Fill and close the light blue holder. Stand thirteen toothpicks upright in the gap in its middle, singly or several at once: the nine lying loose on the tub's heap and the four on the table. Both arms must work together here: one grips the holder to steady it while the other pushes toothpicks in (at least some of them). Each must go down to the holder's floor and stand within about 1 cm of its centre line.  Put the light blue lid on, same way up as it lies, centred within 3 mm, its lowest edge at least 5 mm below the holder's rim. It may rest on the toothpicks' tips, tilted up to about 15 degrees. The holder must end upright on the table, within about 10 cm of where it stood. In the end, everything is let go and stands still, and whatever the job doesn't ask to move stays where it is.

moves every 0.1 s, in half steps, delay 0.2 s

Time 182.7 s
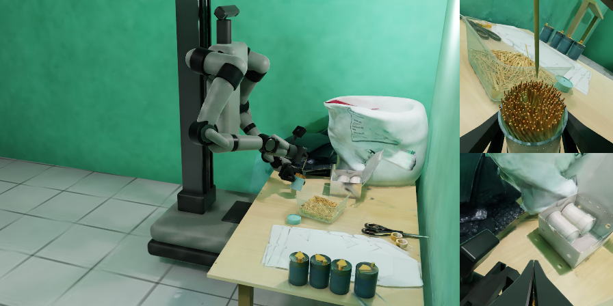C520 R580670703573542555560500420001e476621634 L572695693525505403412460476048e509634783

R488526496
R486530497
R486528497
R484530497
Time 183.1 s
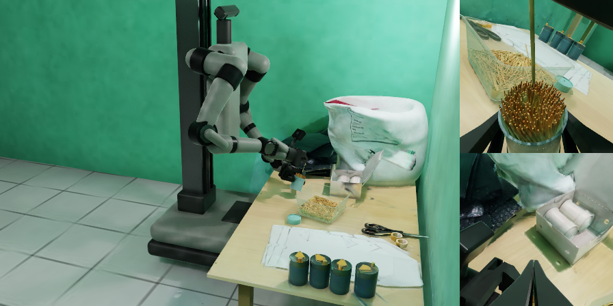C520 R580674701573542554559500419001e475621634 L572695693525505403412460476048e509634783

R484528497
R485528499
R488518502
R490514502
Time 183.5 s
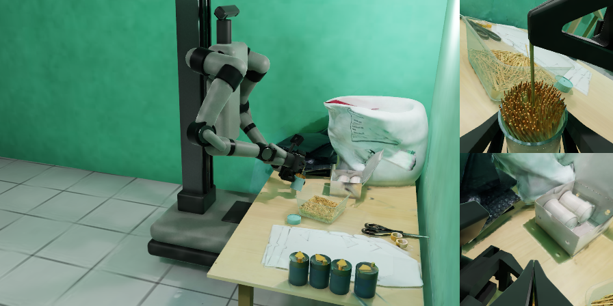C520 R578679700574542553559500419001e474622635 L572695693525505403412460476048e509634783

R492514501
R490518502
R488518502
R491516503
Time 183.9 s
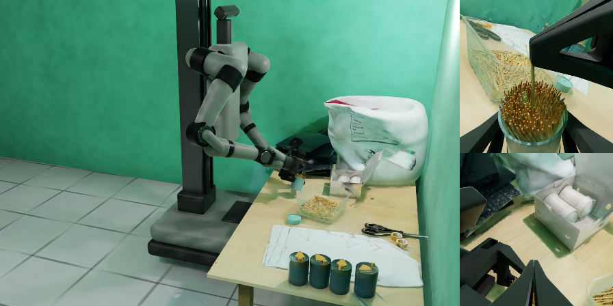C520 R577682698573542553559500419001e473622635 L572695693525505403412460476048e509634783

R493510505
R494504506
R496500508
R496500508
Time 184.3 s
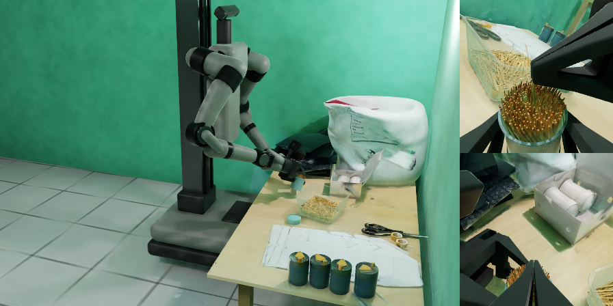C520 R576684698573542553559500419001e473623635 L572695693525505403412460476048e509634783

R496500508
R496500508
R498500505
R498500505
hold
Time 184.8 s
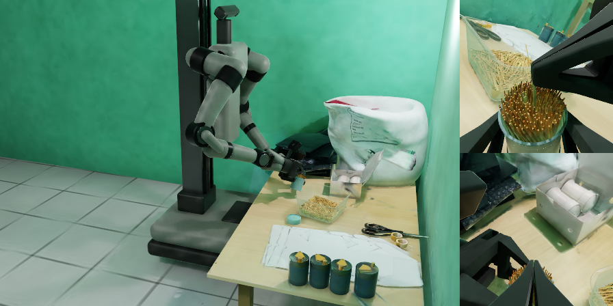C520 R576684699573542554560500420001e473623636 L572695693525505403412460476048e509634783

hold
hold
hold
R498500501500498500540
R500498500500498500540
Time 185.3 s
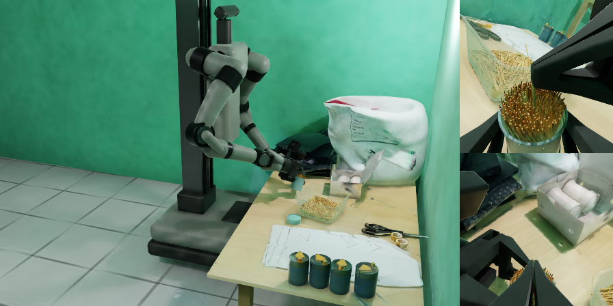C520 R576684699573542554560500420001e473623636 L572695693525505403412460476048e509634783

R499496498500500500540
R501496497500500500530
R495484491500500500518
R488468485500500500507
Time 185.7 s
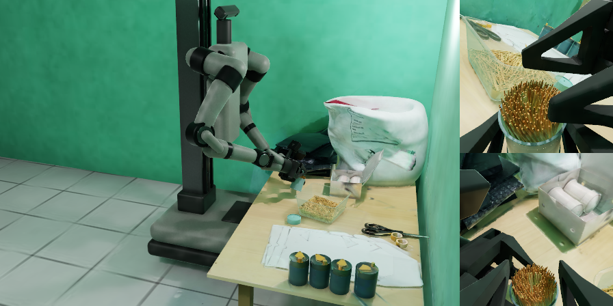C520 R575684699572542555560500420057e472622635 L572695693525505403412460476048e509634783

R479472459495498504500
R472486434491496510500
R476494441491496510500
R484502438488496509500
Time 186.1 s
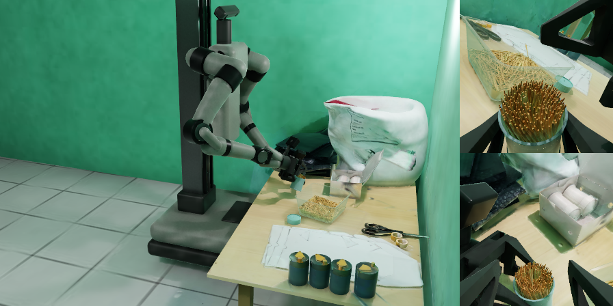C520 R571679694570544556562501421063e471617630 L572695694525505403412460476048e509634783

R481508435489494510500
R482512426489494510500
R483510423489494510500
R482508428489494510500
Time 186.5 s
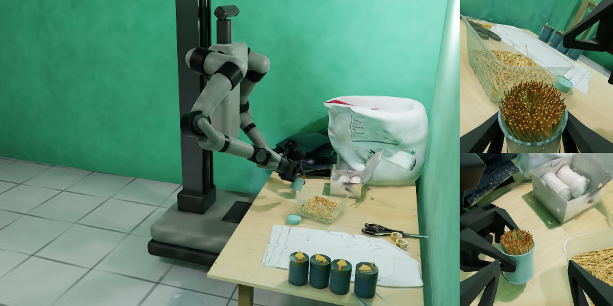C520 R567681682565552555565499424063e470608623 L572695694525505403412460476048e509634783

R483510425489494510500
R483510425489494510500 L496500495503500497500
R483508423488494509500 L493502492506500494500
R483508425490494508500 L495502491505500492500
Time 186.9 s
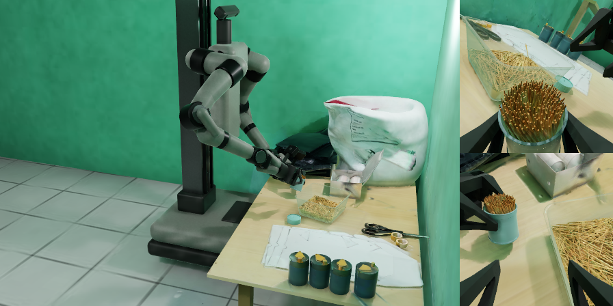C520 R563683669558561554569499427063e470600618 L572695693524506403411461475048e509634783

R483508425491494510500 L489498483508500486500
R483508425489494510500 L483502476510500481500
R486504426488494509500 L482500475508500482500
R486506426488494509500 L482502475511500483500
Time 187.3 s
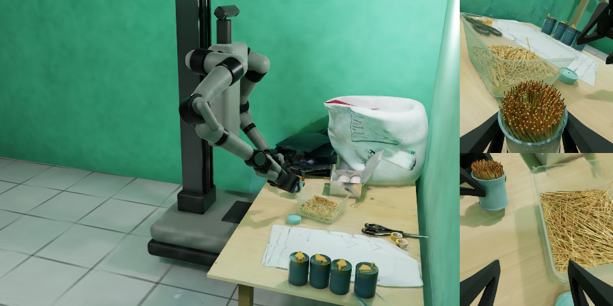C520 R558687653550569552573499431063e471593614 L570697691525511404407473473048e509634782

R483508425489494510500 L480506475514500480500
R484508427490494508500 L480502473512500481500
R493518439488492509500 L485498476508498482500
R499528456487492511500 L486496479507498485500
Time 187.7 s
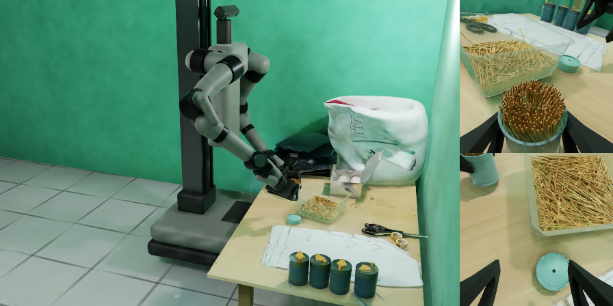C520 R555689642544575550575500434063e471591613 L566700688526518405405487471048e507634781

R504528471490494508500 L489496481504500488500
R507514485495496504500 L492494484502500493500
R508512493 L496498489501500496500
R513512500496500501500 L495502491501500496500
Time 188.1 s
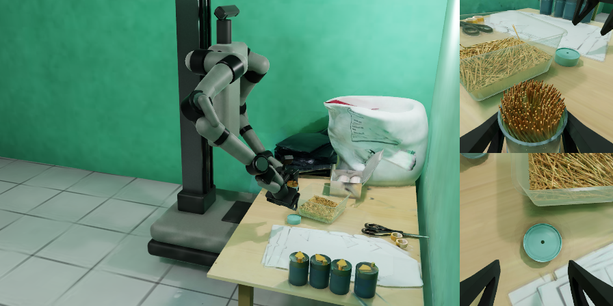C520 R553695635537580547578501438063e472593614 L564700685528520406404496471048e506635779

R512514504 L497500491
R510512505 L498502494501498497500
R509510501499500503500 L496502495
R506508498 L498500494
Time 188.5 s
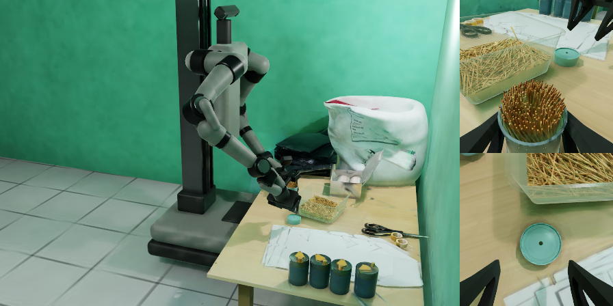C520 R555698636536581546579500438063e473596615 L564701684528521406404499471048e505636778

R505500496 L496506495499500498500
R504496494 L496512495
R504496494 L499508496
R504496494
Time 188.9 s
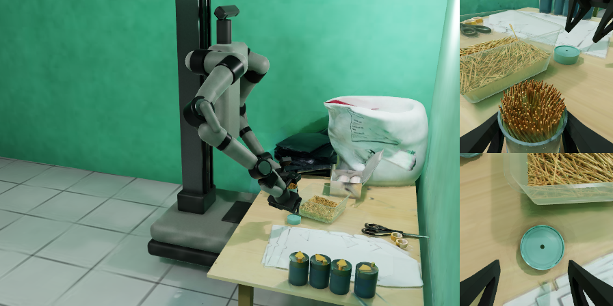C520 R555699637535581547579501438063e474597615 L563703684529521406404499471048e505636777

R504496494
R504496494
R503496497
hold
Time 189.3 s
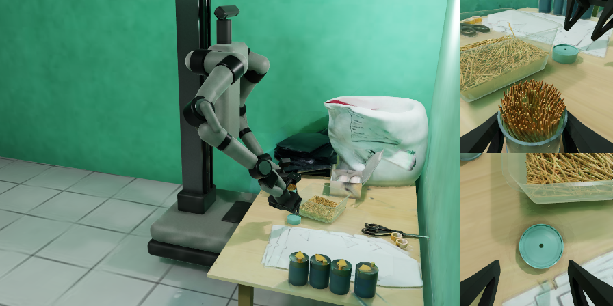C520 R556699636535581546579501438063e474597615 L563703683529520406404499471048e505636776

hold
hold
L501502502502500499520
L501502502502500499520
L503500501500500500513
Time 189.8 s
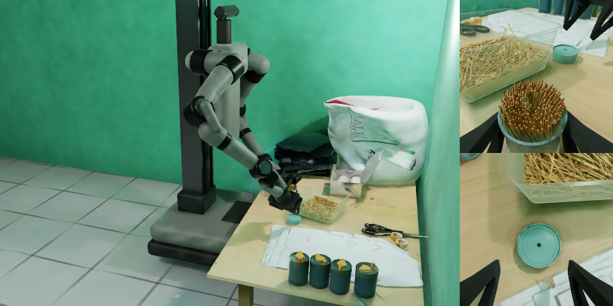C520 R556699636535582546579501438063e474597615 L562703683528520406404500471054e505636776

L503496501
L503496501
L502496499
hold
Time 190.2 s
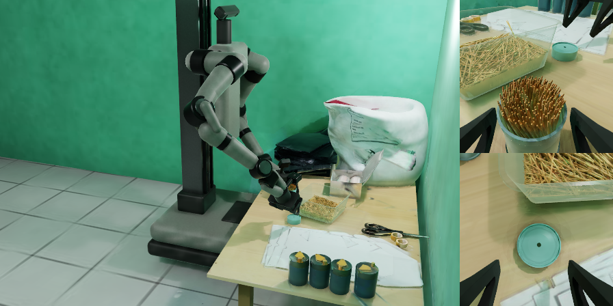C520 R556699636535582546579501438063e474598616 L562703683528521406404500471067e505636777

R508514505 L495494517
R516530509 L491490533
R521532516 L489488545
R517524517 L481494541
R511520513 L482492532
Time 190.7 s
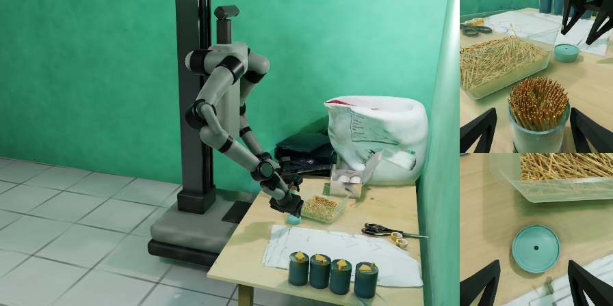C520 R558703637535582545579500439063e475601617 L562702688529520406404501471067e505635779

R505514507 L489492521
R505512507 L494492519
R503512508 L494492517
R503512509 L494492517
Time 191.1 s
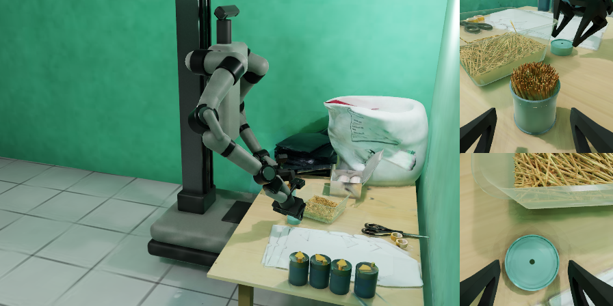C520 R560707638535582545579500438063e477605619 L560701693528521406404500471067e503633784

R503512509 L493494515
R502512510 L493492515
R502512512 L495492515
R501510508 L496494512
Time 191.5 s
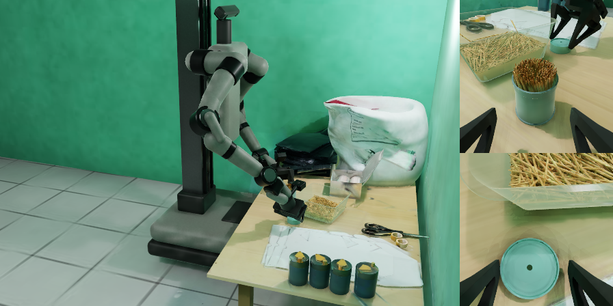C520 R561708639535582545579500438063e478607620 L559700695528521406404500471067e503632786

R498506507 L496496506
R498502505 L499494503
R498502505 L498494501
R496502506 L498496501
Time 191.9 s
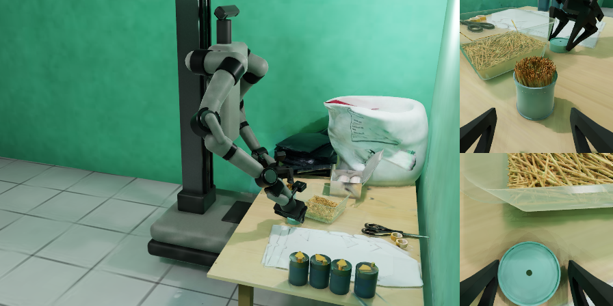C520 R561709639535582545579500438063e478608621 L559700697528521406404500471067e503631787

R496502506 L498496501
R498500505 L498496501
hold
hold
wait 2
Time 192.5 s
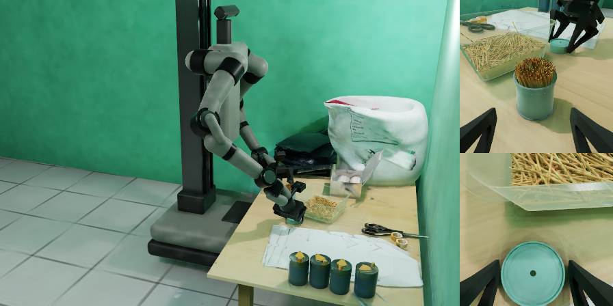C520 R561710640535582545579501438063e478608621 L559700697528520406404500471067e503631787

R501498502500500500495
R502498499499500498495
R500500500500500500492
R500500500500500500492
R500500500498500501492
R500500500498500501492
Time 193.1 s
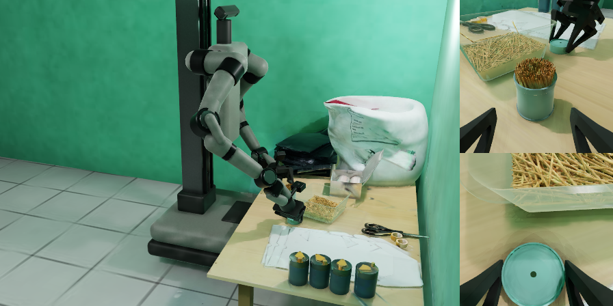C520 R561710640535582546579500438054e478608621 L559700697528520406404500471067e503631787

R499500498500500500495
R499500498500500500495
R490488495500500500506
R478476491502498499500
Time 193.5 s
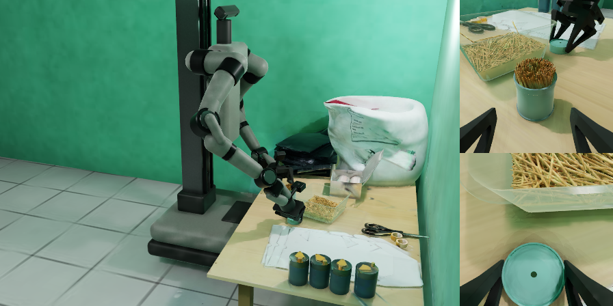C520 R561710640535582546579500438054e478607621 L559700697528520406404500471067e503631787

R465462515505498496500
R456454542508496493500
R446448573514494493500
R443446572514496493500
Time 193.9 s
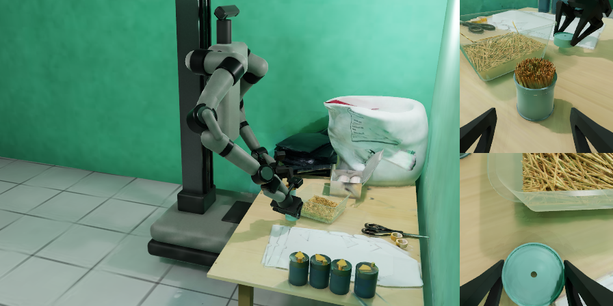C520 R557703644537579549580499440054e474602618 L559700697528520406404500471067e503631787

R449444570514496493500
R456442571514494493500
R487454564512496493500
R513466553511498494500
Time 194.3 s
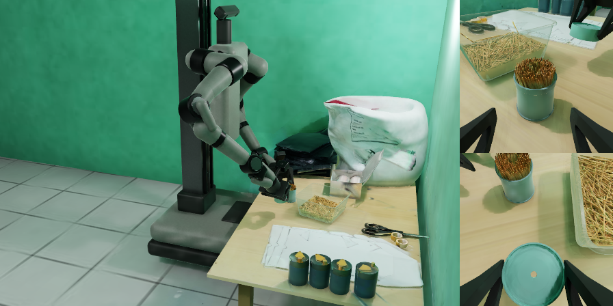C520 R547691660540571558583500444054e470594615 L559700697528520406404500471067e503631787

R522476537509498495500
R523488534505500496500
R524498530504500499500
R524498530
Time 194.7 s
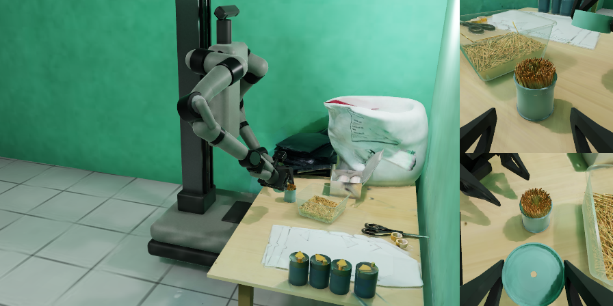C520 R550687668541567562583500445054e469595615 L559700697528520406404500471067e503631787

R518498519
R511500513
R507504512
R507504514
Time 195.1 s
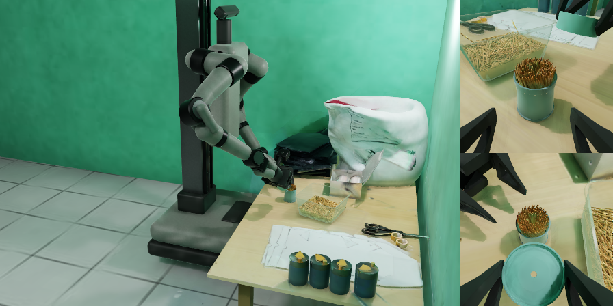C520 R554687672542565563583500445054e470598617 L559700697528520406404500471067e503631787

R505506513
R505504513
R506506511
R502504506
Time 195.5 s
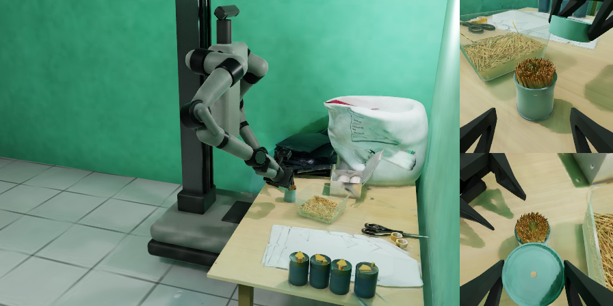C520 R555688675542565563583500445054e471601618 L559700697528520406404500471067e503631787

hold
hold
hold
R502504512
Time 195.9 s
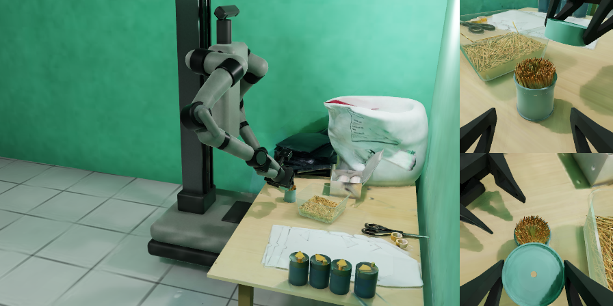C520 R556689676542565563584500445054e471602619 L559700697528520406404500471067e503631787

R506508523
R514508531
R517508528
R515510524
R513508525
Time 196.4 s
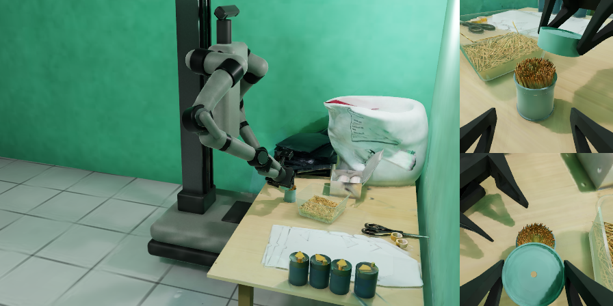C520 R558691681541566563584500445054e473606621 L559700697528520406404500471067e503631787

R512506521
R511506517
R507504514
R507504512
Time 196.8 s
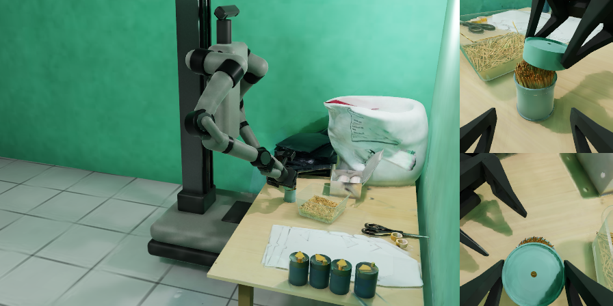C520 R561693684542566563584500445054e474610623 L559700697528520406404500471067e503631787

R506502511
R503502509
R503502509
R503502508
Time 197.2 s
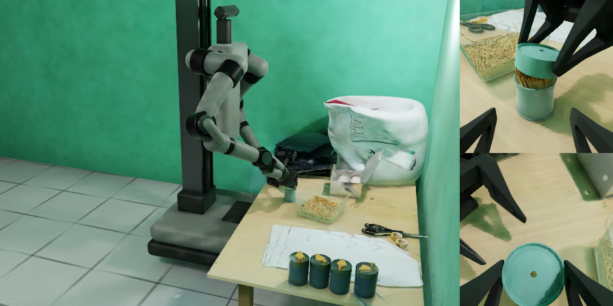C520 R562693686542565563584500445054e475612625 L559700697528520406404500471067e503631787

R502504506
R503502508
R503504508497500503500
R503504508493500505500
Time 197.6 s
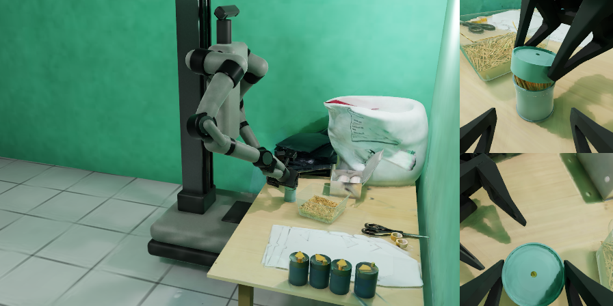C520 R562694687542566563584500445054e476612625 L559700697528520406404500471067e503631787

R504502505486498509500
R499504504483500512500
R498506501484500510500
R495508498486500509500
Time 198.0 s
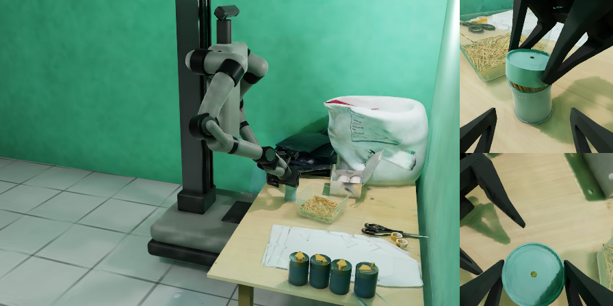C520 R564694688537573557584500446054e478613626 L559700697528520406404500471067e503631787

R494510496497500503500
R492512495507500495500
R490514495508502497500
R487512494
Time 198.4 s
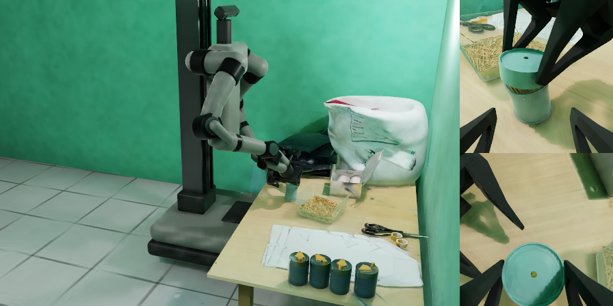C520 R565694689537574557585499447054e480613626 L559700697528520406404500471067e503631787

R489512493
R489510493
R489510493
R489510493
R490510495
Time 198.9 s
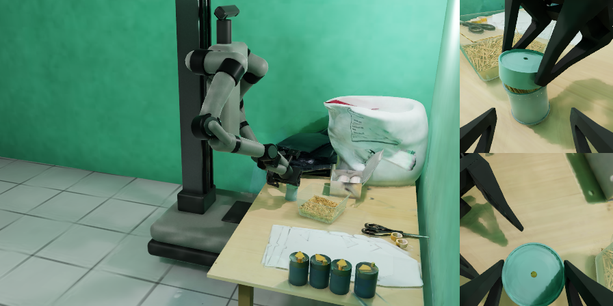C520 R565694689538573558584499446054e479613626 L559700697528520406404500471067e503631787

R490510495
R490510495
R490510495
R490510495
R490510495
R490510495
R492502495506500498490
R494494496514500493490
R493496498511502496490
R496496501
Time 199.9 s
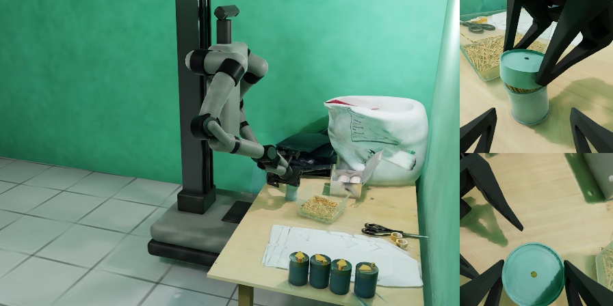C520 R564695688540569561584499446054e478613626 L559700697528520406404500471067e503631787

R499498503
R501500502
R501500502493500505490
R499502503486500509490
R501502502483498511490
